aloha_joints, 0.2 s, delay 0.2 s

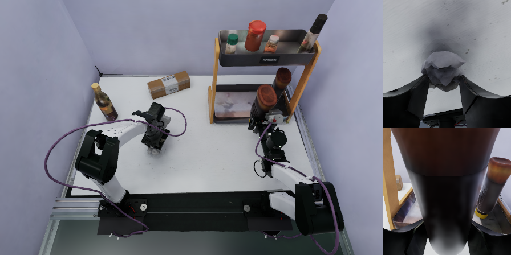R joints 5 66 15 53 0 -2, 360 -274 186, 99 8 8, 8 -100 5, 54. L joints -24 97 61 -44 1 1, 272 189 37, 18 -8 -98, -41 -91 0, 49. Camera -161 19 949, 51 0 -86, 0 -100 0
[-0.422, 1.694, 1.066, -0.764, 0.023, 0.026, 0.51, 0.086, 1.144, 0.267, 0.929, 0.006, -0.040, 0.57]

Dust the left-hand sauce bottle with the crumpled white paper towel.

[-0.410, 1.726, 1.056, -0.765, 0.020, 0.021, 0.06, 0.028, 1.119, 0.276, 0.900, -0.010, -0.004, 0.16]
